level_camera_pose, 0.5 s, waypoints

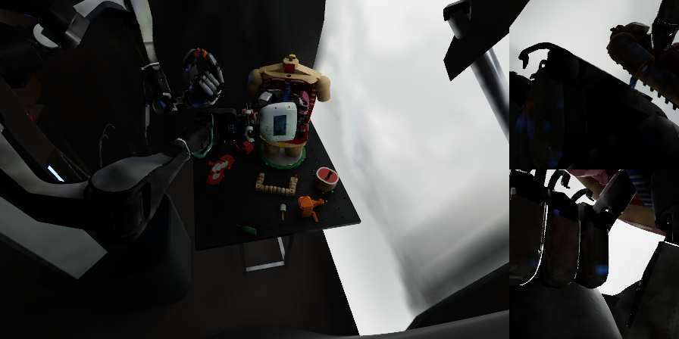R 76 388 587, 30 -49 82, -94 -2 33, 14, tips 52 98 72, 53 59 76, 28 80 14, 41 79 -2, 54 79 -14. L -153 337 707, 26 -83 49, 91 5 -40, 31, tips 39 -102 74, 39 -44 76, 23 -73 15, 37 -72 0, 52 -72 -12. Camera 630, -1 76 65, 100 2 0
R519597397530451582406498533014t500500500i500500500m500500500r500500500l500500500 L462584427526417549591505460031t500500500i500500500m500500500r500500500l500500500

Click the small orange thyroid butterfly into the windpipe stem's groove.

R519595397529450582405498533000 L462584427526417549591505460015
